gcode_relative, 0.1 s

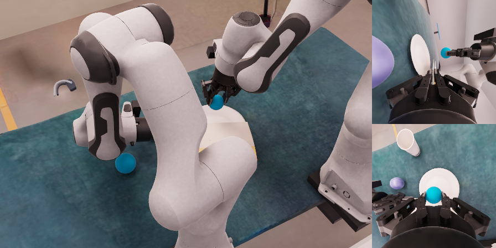R 376 -40 137, 18 10 -98, -28 -95 -15, 37. L 373 82 80, -28 -94 -18, -22 -12 97, 6. Camera -459 564 1118, 59 -35 -73, -51 -86 0

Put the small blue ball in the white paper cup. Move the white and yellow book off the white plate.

T1 G91 G1 X0.4 Y0.1 Z-0.2 A0.0 B0.0 C0.0 S0.4
T2 G91 G1 X0.0 Y-0.1 Z1.7 A0.0 B0.0 C0.0 S0.5
